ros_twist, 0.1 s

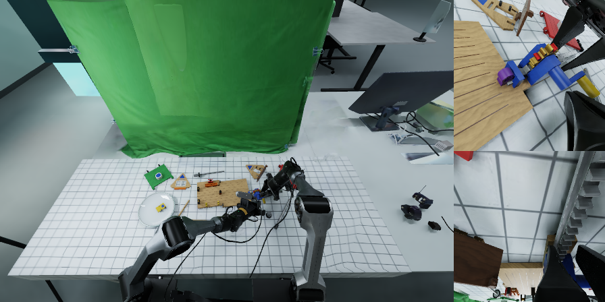R 406 -217 33, -6 42 -91, -99 -14 0, 28. L 341 -177 46, 60 -63 -49, -45 -78 44, 0. Camera -58 -43 899, 65 2 -76, 2 -100 -1

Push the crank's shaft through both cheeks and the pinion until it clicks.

right_twist: {linear: {x: -0.008, y: 0.000, z: 0.028}, angular: {x: 0.00, y: -0.03, z: -0.06}}
right_gripper: {position: 0.027}
left_twist: {linear: {x: -0.013, y: -0.002, z: 0.006}, angular: {x: 0.00, y: 0.00, z: 0.00}}
left_gripper: {position: 0.000}
